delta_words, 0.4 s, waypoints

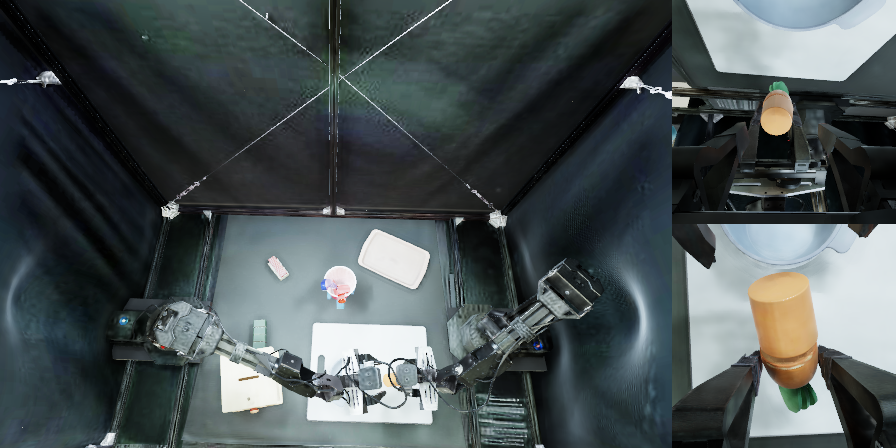R 196 1127 57, -53 85 1, 2 0 100, 38. L 128 1081 57, 80 59 11, -13 0 99, 63. Camera 1241, 1 91 42, 100 -1 0

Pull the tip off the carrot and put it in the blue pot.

R tipaway 0 close 38 L right 32 up 1 near 4 ccw 1 tipright 2 close 1
